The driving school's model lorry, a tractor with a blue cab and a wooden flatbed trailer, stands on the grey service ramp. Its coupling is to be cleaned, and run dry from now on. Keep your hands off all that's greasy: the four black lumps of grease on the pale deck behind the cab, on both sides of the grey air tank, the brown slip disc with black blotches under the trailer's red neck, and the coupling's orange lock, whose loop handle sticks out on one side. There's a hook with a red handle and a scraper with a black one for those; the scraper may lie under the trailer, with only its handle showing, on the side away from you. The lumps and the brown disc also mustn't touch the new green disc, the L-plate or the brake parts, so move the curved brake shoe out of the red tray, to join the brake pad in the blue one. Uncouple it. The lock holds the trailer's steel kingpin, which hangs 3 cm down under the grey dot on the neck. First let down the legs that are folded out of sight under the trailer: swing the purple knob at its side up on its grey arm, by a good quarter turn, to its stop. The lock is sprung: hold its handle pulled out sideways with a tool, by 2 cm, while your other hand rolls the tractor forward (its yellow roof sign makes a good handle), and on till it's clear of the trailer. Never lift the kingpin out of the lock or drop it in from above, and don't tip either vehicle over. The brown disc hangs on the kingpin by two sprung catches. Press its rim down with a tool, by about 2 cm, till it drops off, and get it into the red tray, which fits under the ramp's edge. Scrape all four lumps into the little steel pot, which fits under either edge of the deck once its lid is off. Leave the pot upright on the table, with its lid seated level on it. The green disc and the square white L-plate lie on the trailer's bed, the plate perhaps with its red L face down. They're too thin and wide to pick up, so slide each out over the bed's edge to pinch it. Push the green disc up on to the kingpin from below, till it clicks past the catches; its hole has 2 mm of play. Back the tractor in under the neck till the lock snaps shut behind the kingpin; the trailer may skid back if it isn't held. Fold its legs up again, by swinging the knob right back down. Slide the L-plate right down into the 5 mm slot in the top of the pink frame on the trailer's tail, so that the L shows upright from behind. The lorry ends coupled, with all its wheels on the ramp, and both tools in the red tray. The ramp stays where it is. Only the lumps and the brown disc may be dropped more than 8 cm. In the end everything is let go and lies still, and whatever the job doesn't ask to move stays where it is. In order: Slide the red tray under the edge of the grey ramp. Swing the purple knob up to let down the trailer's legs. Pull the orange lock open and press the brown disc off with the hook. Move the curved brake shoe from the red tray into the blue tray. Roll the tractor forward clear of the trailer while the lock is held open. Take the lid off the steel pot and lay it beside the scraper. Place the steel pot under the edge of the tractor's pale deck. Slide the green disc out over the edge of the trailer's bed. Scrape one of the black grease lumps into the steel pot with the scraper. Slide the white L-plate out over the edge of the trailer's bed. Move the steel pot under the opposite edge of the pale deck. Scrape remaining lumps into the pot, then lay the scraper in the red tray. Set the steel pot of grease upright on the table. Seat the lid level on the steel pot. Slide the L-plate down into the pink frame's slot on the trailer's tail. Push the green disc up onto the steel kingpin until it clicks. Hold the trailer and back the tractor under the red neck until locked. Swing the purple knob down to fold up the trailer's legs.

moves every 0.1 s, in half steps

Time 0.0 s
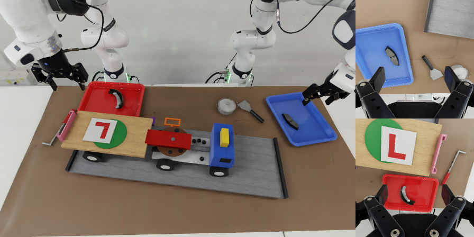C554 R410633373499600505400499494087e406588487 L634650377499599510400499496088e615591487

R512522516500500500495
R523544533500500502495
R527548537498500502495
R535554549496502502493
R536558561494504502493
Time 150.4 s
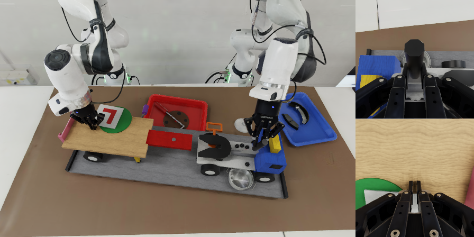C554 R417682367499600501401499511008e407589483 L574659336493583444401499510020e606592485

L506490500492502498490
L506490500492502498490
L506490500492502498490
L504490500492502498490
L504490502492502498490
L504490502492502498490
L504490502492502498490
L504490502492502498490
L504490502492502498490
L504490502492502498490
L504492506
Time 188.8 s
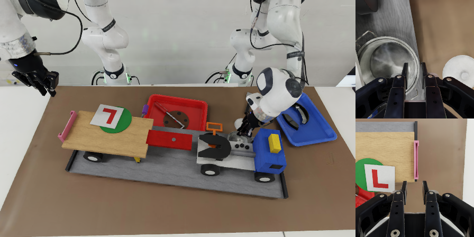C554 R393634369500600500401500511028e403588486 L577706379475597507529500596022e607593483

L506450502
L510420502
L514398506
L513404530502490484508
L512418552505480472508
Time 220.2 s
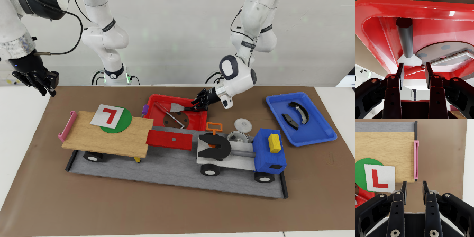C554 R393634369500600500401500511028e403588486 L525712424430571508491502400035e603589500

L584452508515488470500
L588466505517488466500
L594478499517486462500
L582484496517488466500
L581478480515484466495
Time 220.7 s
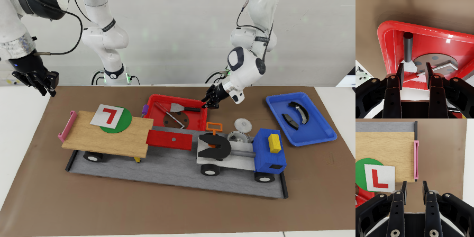C554 R393634369500600500401500511028e403588486 L538706421446583510499511401035e607587508

L581476470515484462495
L569480472513484466500
L565478462511484464500
L567482454509482460500
L559488458509484462500
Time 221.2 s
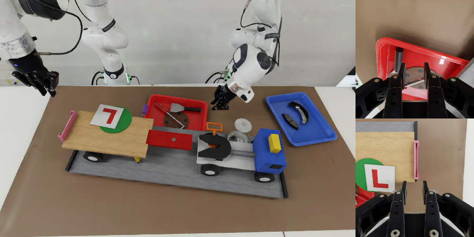C554 R393634369500600500401500511028e403588486 L550701413464593510510514401030e607587508

L558490448509482462500
L558496436509482460500
L552502437509482464500
L548502427507482462500
L548502421505480460500
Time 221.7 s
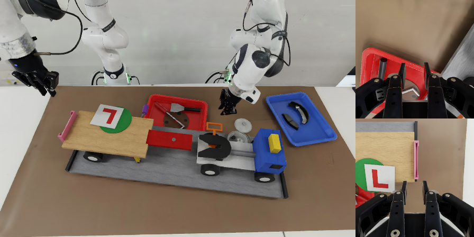C554 R393634369500600500401500511028e403588486 L558698402483598509521512403030e605588502

L544502425505482462500
L540500423503482464500
L538502425503482468500
L538502431501482470500
L534502439501484472500
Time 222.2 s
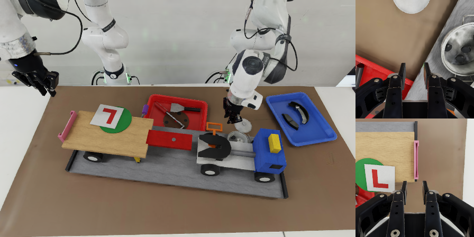C554 R393634369500600500401500511028e403588486 L564696389501600507531506405030e604590491

L529504457501488478500
L527504465501488482500
L527502471501490482500
L527500475500490484500
L525500477500490484500
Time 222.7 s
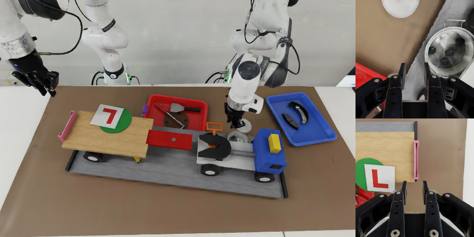C554 R393634369500600500401500511028e403588486 L566696383508599506535503406030e603592485

L525502479500492484500
L525502479500492484500
L523504479500492486500
L520504485500492488500
L518504489502492488500
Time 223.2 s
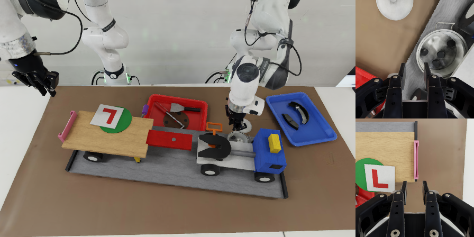C554 R393634369500600500401500511028e403588486 L567695380512599506537501407030e602593482

L516504494502494490500
L516504496502494490500
L514504496500494490500
L516504498500494492500
L514504498500494492500
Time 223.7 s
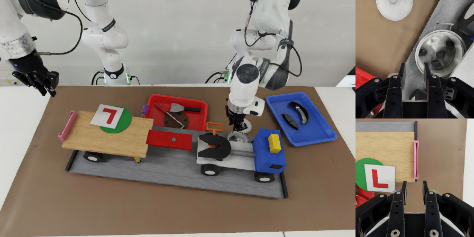C554 R393634369500600500401500511028e403588486 L568695379512599507538502407030e602594481

L514506498500496492500
L514506498500496492500
L514506498500496492500
L514506498500496492500
L514506498500496492500
L512504498500496492500
L508502500500496494500
L504500498
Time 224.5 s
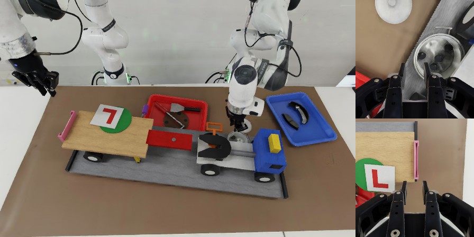C554 R393634369500600500401500511028e403588486 L569696379516599507539500408030e602594481

L504498498
L504498498
L504498498
hold
hold
hold
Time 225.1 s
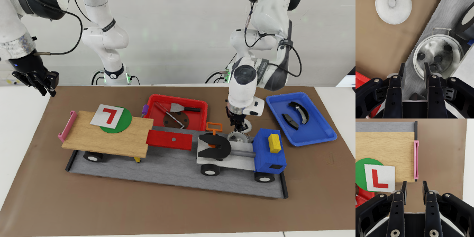C554 R393634369500600500401500511028e403588486 L569696379516598507539500408030e602594480

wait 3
L502518502
L504532502
L504534502
L504538500
L504538500
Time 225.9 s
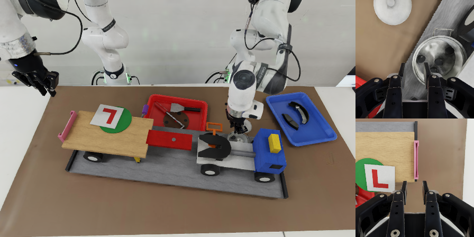C554 R393634369500600500401500511028e403588486 L570700379517598508540501408030e602595478

L504536502
L504532504
L504526506
L504524506
L506524506
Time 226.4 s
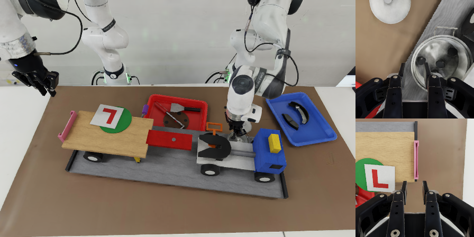C554 R393634369500600500401500511028e403588486 L570704378517598509540501408030e602596476

L506524506
L506522504
L506518504
L504512504
L504510504
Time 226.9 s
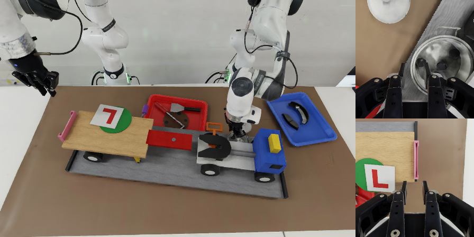C554 R393634369500600500401500511028e403588486 L570706378517598509540501408030e602596476

L504508504
L504508506
L504508506
L504508506
L504506506
L504506504498500502470
L506504506498500502470
L506502504498500502471
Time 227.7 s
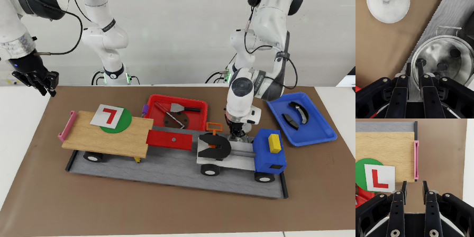C554 R393634369500600500401500511028e403588486 L570707378517598508540501408008e602596476

L504502504498500502487
L504502506
L502502506
L502502506
L502502506
L502502506
L502502506
L502502506
L502502506
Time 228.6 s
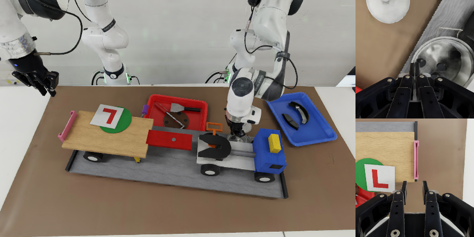C554 R393634369500600500401500511028e403588486 L570707378517598508540501408003e602596476

L502502506
L502502506
L502502506
L502502504
L502502504
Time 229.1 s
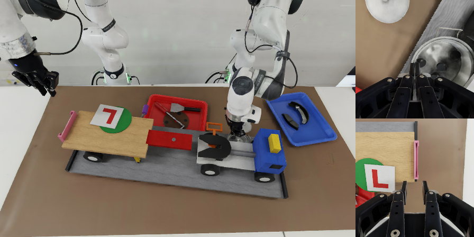C554 R393634369500600500401500511028e403588486 L570707379516598507540500408003e602596477

L502502504
L502502504
L505500524
L507496546
L510492568
L511488586
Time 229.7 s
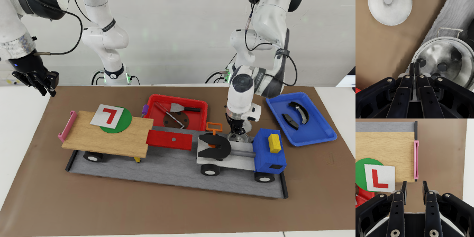C554 R393634369500600500401500511028e403588486 L571707382516598506539499408003e603594480

L511478600
L509468608
L501464586
L498460584
L493460588498500500497
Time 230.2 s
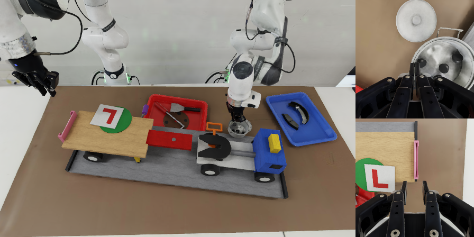C554 R393634369500600500401500511028e403588486 L574705398517598508541500409003e604590494

L491464588
L487472596498498498497
L481480599496496496497
L477486605496494496497
L480486577496494498497
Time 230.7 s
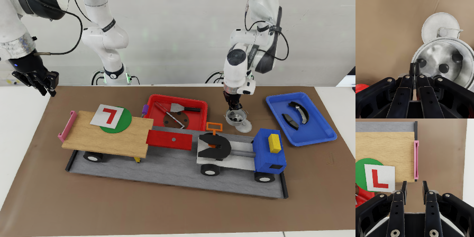C554 R393634369500600500401500511028e403588486 L573704414520598507542499409003e605588508

L480486577498492500497
L480488579498492502497
L475490589498490502497
L480488569498492502497
L480490575498492504497
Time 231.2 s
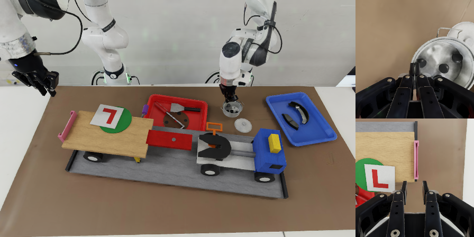C554 R393634369500600500401500511028e403588486 L571705428519598509546499411003e606588519

L480492579498490506497
L479498589498490508497
L482516572498492506497e498512574
L487526550496494504497e488510552
L491524528496496502497
